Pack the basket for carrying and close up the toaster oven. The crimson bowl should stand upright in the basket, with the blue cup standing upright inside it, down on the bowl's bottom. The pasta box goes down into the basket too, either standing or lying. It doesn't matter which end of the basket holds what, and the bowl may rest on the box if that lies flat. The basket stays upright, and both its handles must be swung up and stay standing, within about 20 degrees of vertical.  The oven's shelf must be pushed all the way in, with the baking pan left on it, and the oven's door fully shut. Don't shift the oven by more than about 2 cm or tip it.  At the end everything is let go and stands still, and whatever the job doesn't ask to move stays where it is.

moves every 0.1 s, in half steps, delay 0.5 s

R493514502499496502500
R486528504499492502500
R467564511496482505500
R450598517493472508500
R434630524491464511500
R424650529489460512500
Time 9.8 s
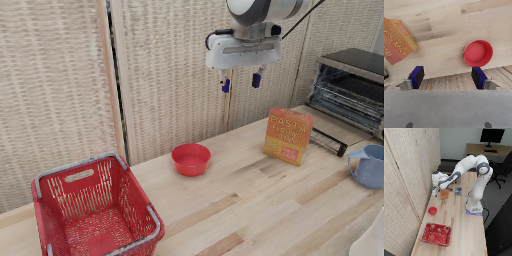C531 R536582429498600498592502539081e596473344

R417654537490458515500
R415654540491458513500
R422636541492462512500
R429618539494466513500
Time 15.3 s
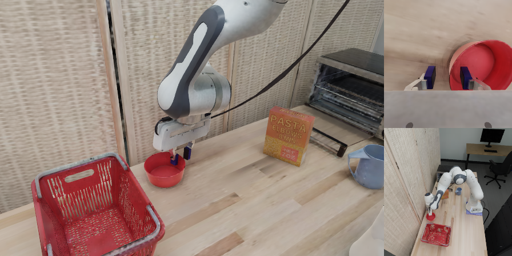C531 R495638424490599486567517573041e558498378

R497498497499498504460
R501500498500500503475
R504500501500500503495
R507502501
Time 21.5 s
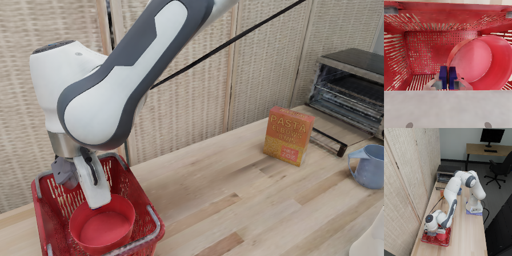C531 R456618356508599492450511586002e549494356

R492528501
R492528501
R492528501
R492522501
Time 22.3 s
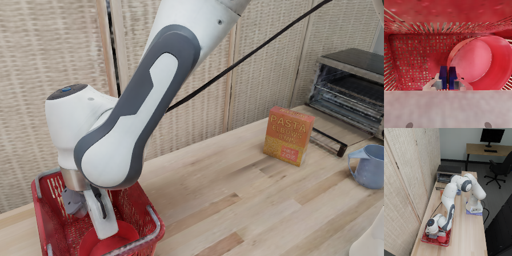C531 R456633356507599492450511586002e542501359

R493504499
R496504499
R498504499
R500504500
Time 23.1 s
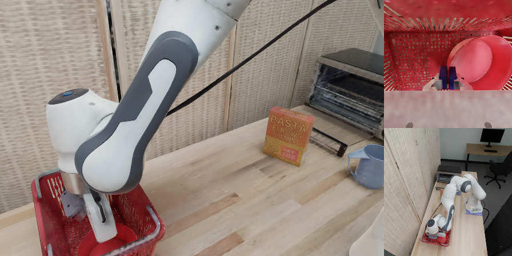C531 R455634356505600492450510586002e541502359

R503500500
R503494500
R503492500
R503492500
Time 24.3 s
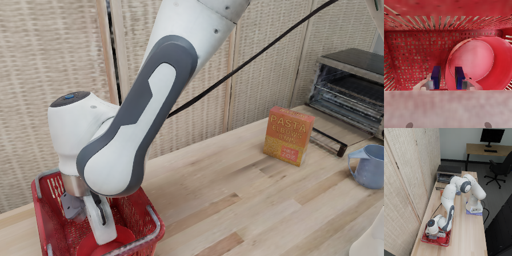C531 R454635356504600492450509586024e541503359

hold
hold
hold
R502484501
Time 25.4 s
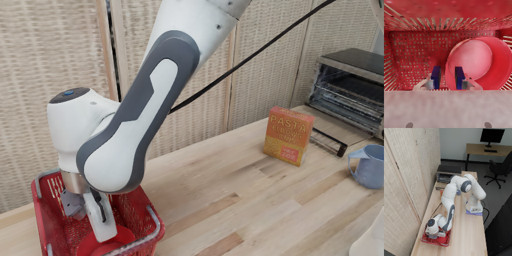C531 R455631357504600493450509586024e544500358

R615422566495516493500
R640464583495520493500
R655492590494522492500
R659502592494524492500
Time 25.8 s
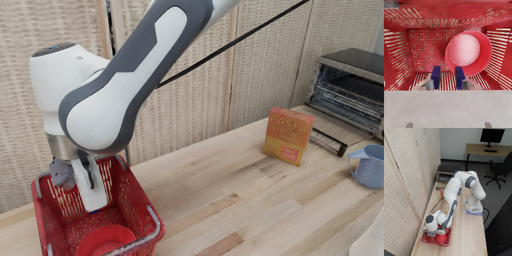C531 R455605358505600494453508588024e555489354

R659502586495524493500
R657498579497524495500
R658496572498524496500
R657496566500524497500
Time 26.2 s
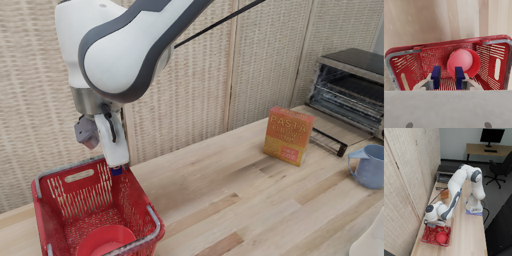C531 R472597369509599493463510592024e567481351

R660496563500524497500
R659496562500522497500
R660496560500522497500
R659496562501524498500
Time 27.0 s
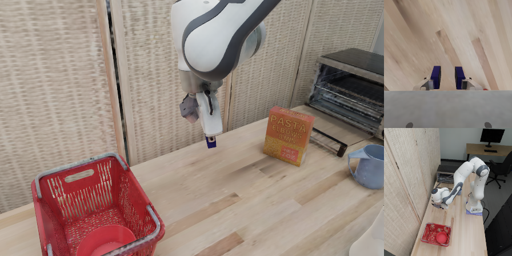C531 R521599394517598489493512599024e589474344

R667496546505518497500
R667496543507518495500
R669498541507518495500
R667500540507518495500
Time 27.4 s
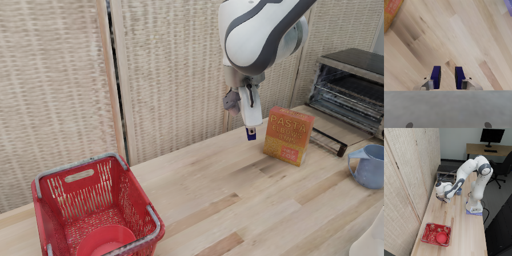C531 R546600403520597487508512599024e597472339

R666506539507516495500
R666512539507516495500
R667522537508516497500
R667532537508516497500
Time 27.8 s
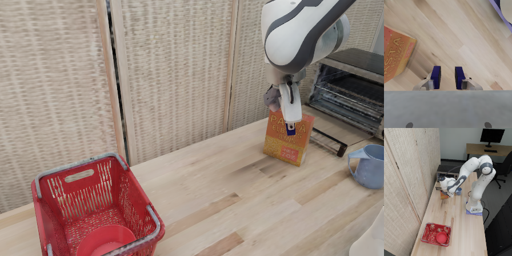C531 R573601409522596486521509597024e603472335

R665540536507514495513
R664548535505514494513
R647548533504512495506
R631544535501510496500
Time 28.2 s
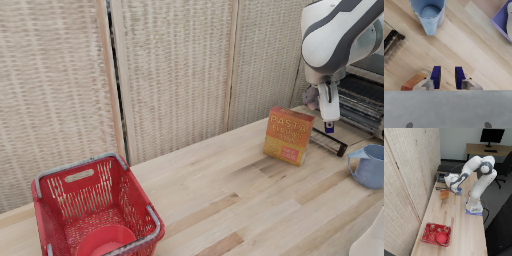C531 R602603413525596486534505594024e606473333

R599534536501504496500
R575526536501500496500
R546518532
R530512529
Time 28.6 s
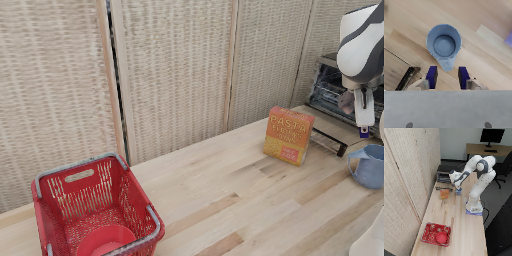C531 R623607414526596486543501590036e607473337

R522506527
R517504526
R517502523
R517504523
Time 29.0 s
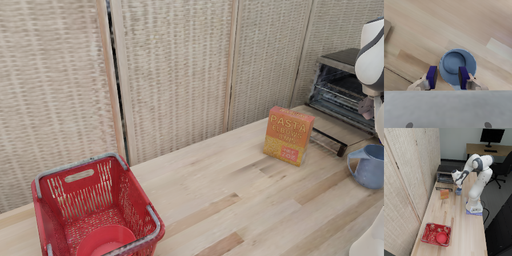C531 R634611415527595485547501588036e608473344

R515504519
R511504512
R505504507
hold
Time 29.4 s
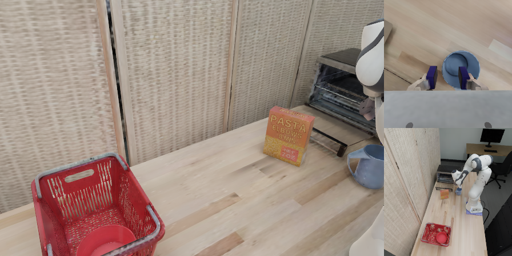C531 R635612417527595485547500588036e608473347

hold
hold
R497496500
R497496500
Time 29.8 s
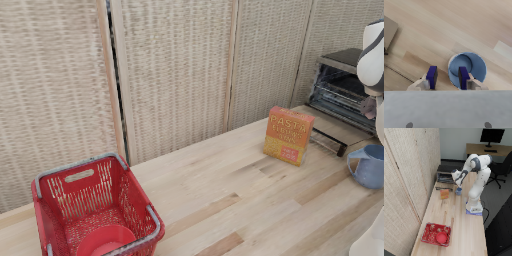C531 R637612419528595486545500589036e608473349

R497496500
R498496499
R498496499
R498496499
R498496499
R500496497
hold
R498498496
R498500496
R498500496
R497502495
R497514495
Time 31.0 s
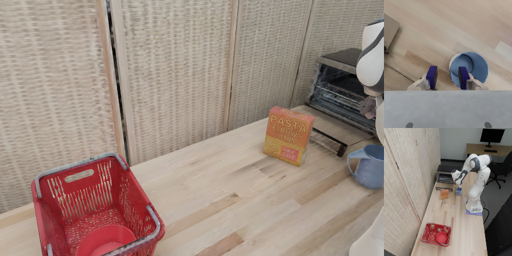C531 R637612419528595486545500589036e608474349

R498526496
R498544499
R499562502
R500564503
R502560504
R502544507
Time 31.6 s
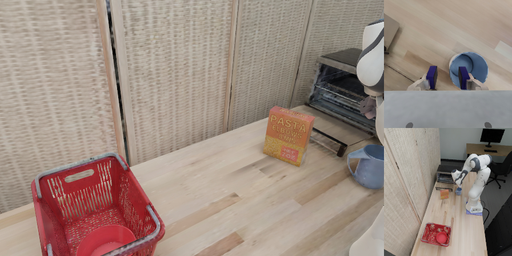C531 R636613418528595486545500589036e608474350

R505528510
R507518514
R508512515
R507510514
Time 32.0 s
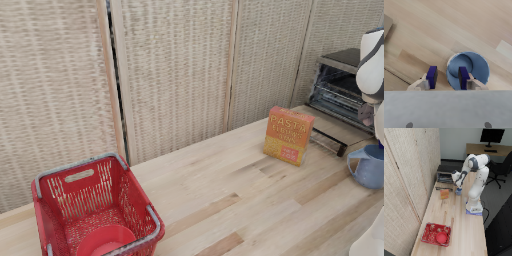C531 R635619417527595485544501590036e608475355

R507512514
R506512511501504498464
R505510507500502500464
R505506504500502500480
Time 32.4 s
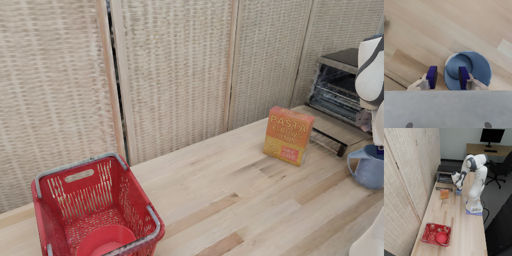C531 R635621417527595485544502590036e608475359

hold
hold
hold
hold
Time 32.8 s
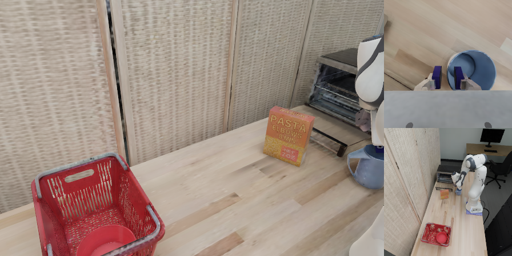C531 R636622419528595486545500589005e608476360

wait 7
R498486499
R497470497
R460448497500498500497
R423424491500496500497
R372418486499492502497
R335420475500492503497
R318428465500490503497
R317436457497490503497
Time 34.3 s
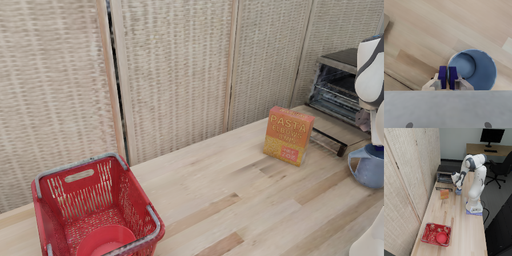C531 R635620420528595486545499589004e607475357

R322442451497490503497
R328446450497492503497
R332448446497490500497
R335448443497490500497
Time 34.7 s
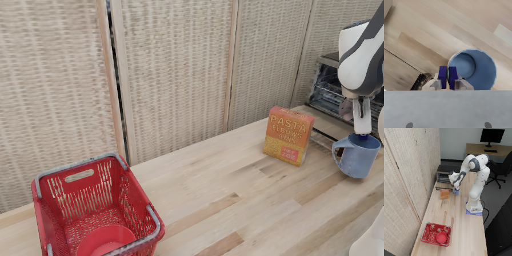C531 R613612421529595489540499592004e604473348

R336448441497490500497
R337446443497490500497
R339446441496490499497
R339446441496490499497
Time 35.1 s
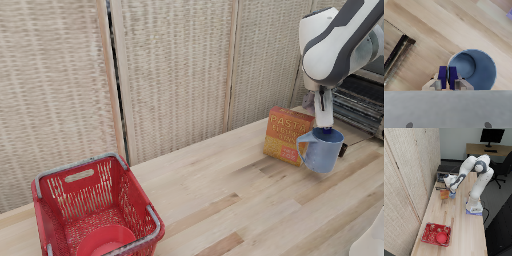C531 R589607417528595490536499593004e602472341

R340448440494488498497
R340450437494488498497
R341454433491490498497
R341456430491490498497
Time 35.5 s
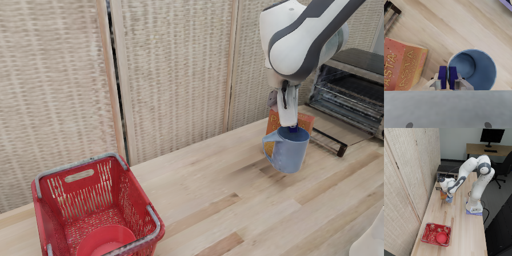C531 R561600410528596494529498596004e599472338

R343456424493490496497
R343456421491490495497
R345456412491488495497
R345454410491488495497
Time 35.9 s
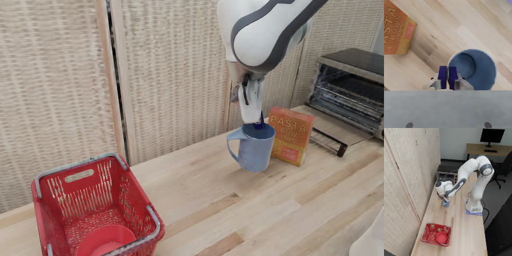C531 R536594402528596497522497597004e595473339

R350454404491488495497
R354452399491488495497
R360458390491488492497
R362464384491488492497
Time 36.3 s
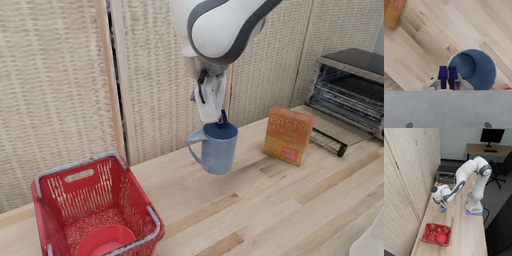C531 R516589394528596499517497598004e588473342

R366472380491488492497
R372480380494486492497
R389484393495486490497
R404488406498488490497
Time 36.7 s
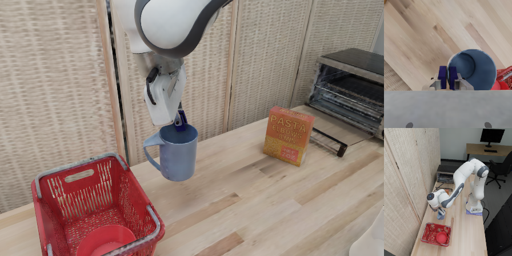C531 R491583379527596500509497600004e578476346

R432488429498490490497
R453486451498494493497
R477484469498496493497
R493480481498496493497
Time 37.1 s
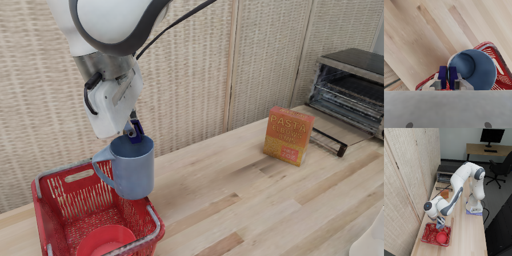C531 R473581364527596500504499600004e568480349

R503478484499496492497
R507478483501496493497
R509478481501496493497
R510480479500496494497
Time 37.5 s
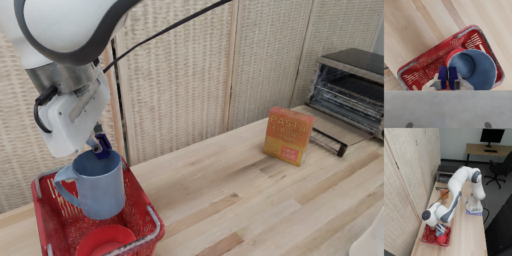C531 R463583357528596500501500600004e560484351

R507482483
R506488490
R507492495
R506494500
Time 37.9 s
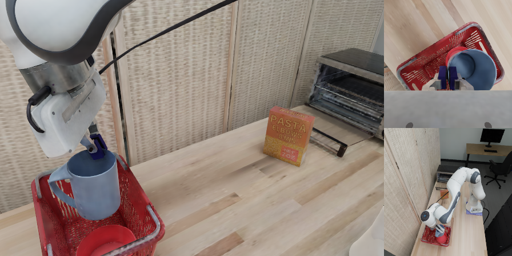C531 R463582357529596499501500600004e559485352

R504496501
R504496501
R504498501
R504500501
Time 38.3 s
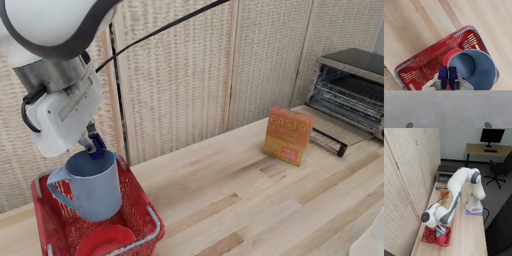C531 R463580354531595500500500600004e559485351

R504502501
R504502501
R504502501
R504502501
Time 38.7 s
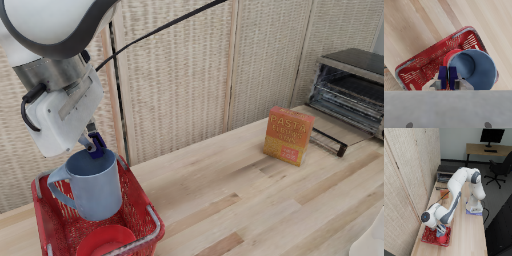C531 R463580354531595500500500600004e559485351

R504502501
hold
hold
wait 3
R497516500
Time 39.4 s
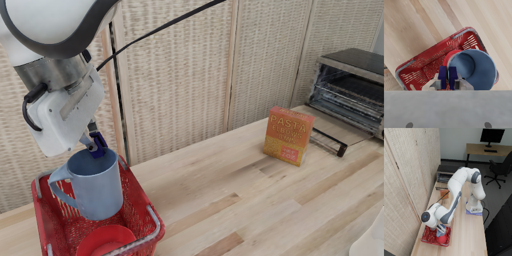C531 R464580355531595500500500600004e559485351

R497532500
R496568499
R494598500
R492622501
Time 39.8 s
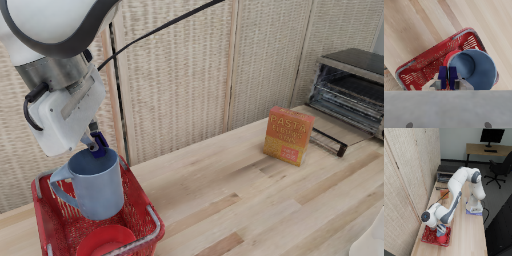C531 R464580354531595500500500600004e559485351

R490634502
R487634502
R484626500
R484602497
R484580497506500500497
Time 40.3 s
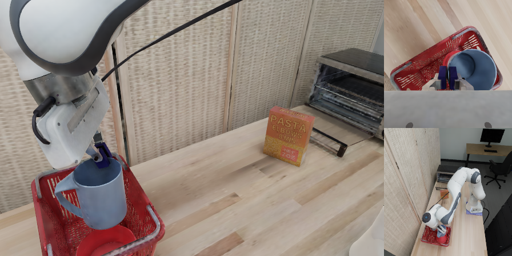C531 R465589354531595498500502600004e557486352

R484558497507500501497
R484546500507498501497
R484542500507498501497
R484542500506498502497
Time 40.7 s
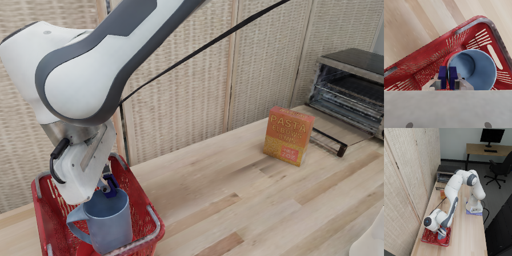C531 R466607355531595497500503600004e552491355

R484542500
R486542498
R487534499
R489526498
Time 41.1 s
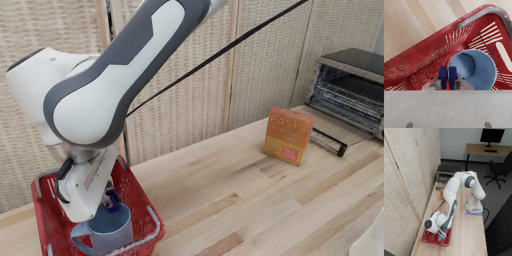C531 R466614355532595498500503600004e549494357

R489520498506500500497
R487516497506500500497
R487516497506500500497
R486516498506500500497
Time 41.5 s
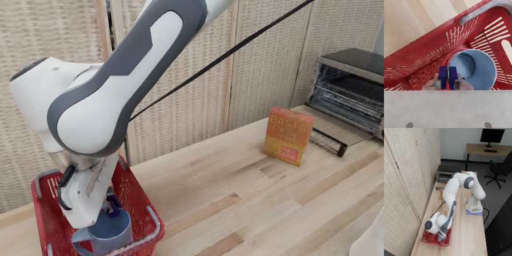C531 R465617355531595497500503600004e547496357

R486514498
R487510499
R490506502
R495504503
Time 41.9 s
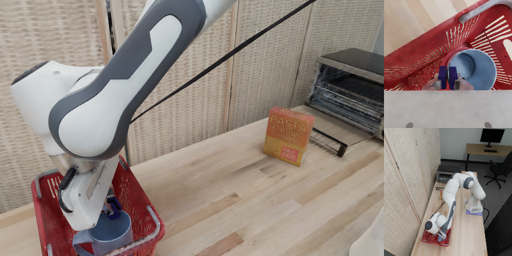C531 R466618355531595498500502600004e546496358

R499504502
R500504500
R502504501
R502504501500500500519
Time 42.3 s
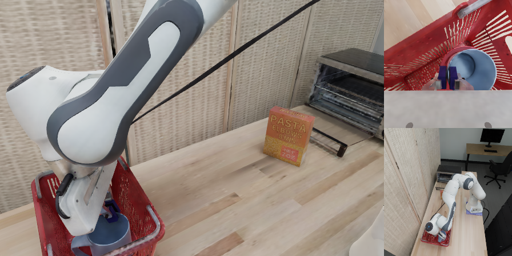C531 R464619354531595500500500600004e545497357

R502504501500500500519
R503502500500500500512
R501498498
R498494499
R498492499
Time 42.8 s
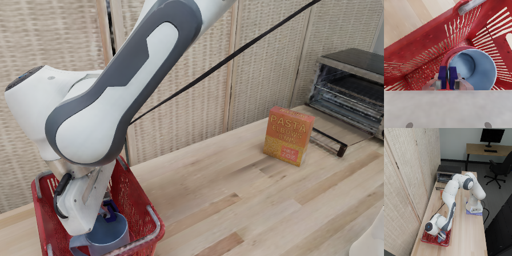C531 R464620355531595500500500600010e545498357

R501494498
R503494500
R503496500
R503496500
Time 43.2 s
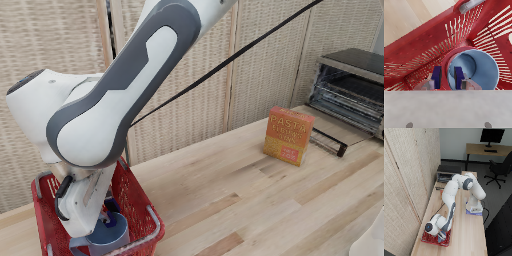C531 R464621355531595500500500600021e545498358

R503496500
R503496500
R503496500
R504496498
R506498500
R506500500
R507500498
R506500500
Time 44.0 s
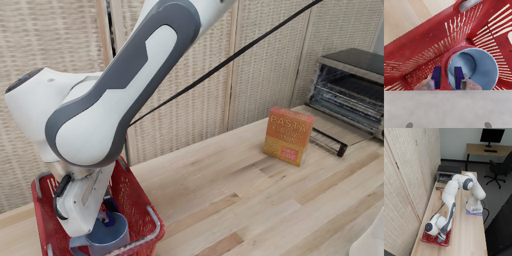C531 R463620355531595500500500600021e545498358

hold
hold
hold
hold
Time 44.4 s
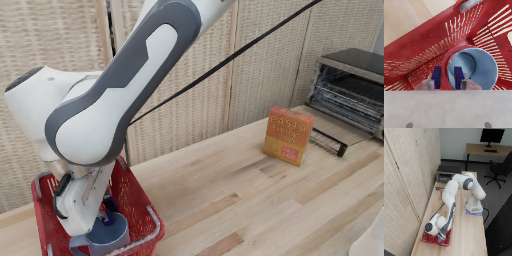C531 R464620355531595500500500600021e545498357

hold
R500484500
R500468500
R500432500
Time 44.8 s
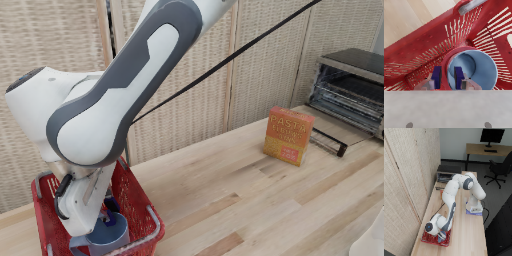C531 R464620355531595500500500600021e546497357

R503400497
R507376495
R508364497
R543394524497502500500
R577430552499508502500
R617468579499514504500
R644490594500518506500
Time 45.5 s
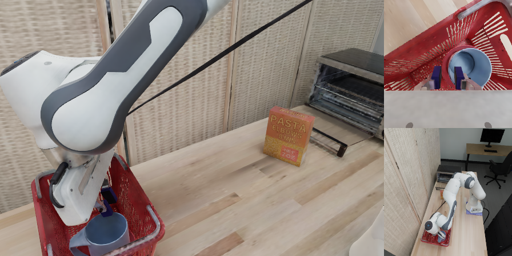C531 R463609355530596501501498600021e550493355

R653500599499518510500
R655500599502518513500
R654496595504518514500
R651492592504518514500
